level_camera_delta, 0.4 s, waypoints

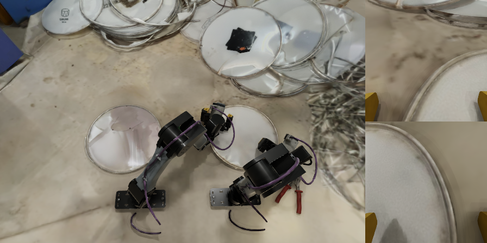R 420 940 357, 16 69 71, 85 27 -45, 92. L 187 948 538, 37 37 85, 93 -10 -36, 93. Camera 966, 1 89 46, 100 -1 0

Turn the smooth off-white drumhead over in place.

R488510503497502503501 L499514487494502501499
